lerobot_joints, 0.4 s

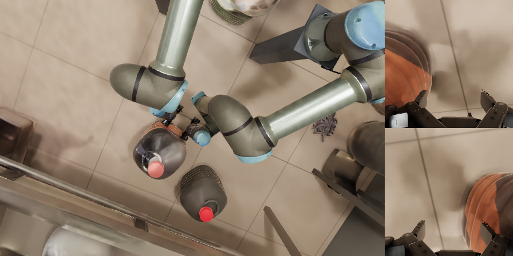R joints -121 15 67 -184 -96 70, -582 -78 136, -13 19 -97, -97 18 16, 87. L joints 277 14 73 -190 -69 -66, -552 5 157, -16 -38 -91, 97 -25 -6, 87. Camera -314 85 1531, -18 -14 -97, 43 -90 5
{"right_j1.pos": -121.3, "right_j2.pos": 14.6, "right_j3.pos": 67.3, "right_j4.pos": -183.9, "right_j5.pos": -96.2, "right_j6.pos": 70.4, "right_grip.pos": 100, "left_j1.pos": 277.0, "left_j2.pos": 13.7, "left_j3.pos": 73.2, "left_j4.pos": -190.2, "left_j5.pos": -69.1, "left_j6.pos": -65.9, "left_grip.pos": 99}

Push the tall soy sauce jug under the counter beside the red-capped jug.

{"right_j1.pos": -121.5, "right_j2.pos": 14.7, "right_j3.pos": 67.1, "right_j4.pos": -183.9, "right_j5.pos": -96.2, "right_j6.pos": 70.2, "right_grip.pos": 100, "left_j1.pos": 277.1, "left_j2.pos": 13.9, "left_j3.pos": 73.0, "left_j4.pos": -190.2, "left_j5.pos": -69.1, "left_j6.pos": -65.8, "left_grip.pos": 99}
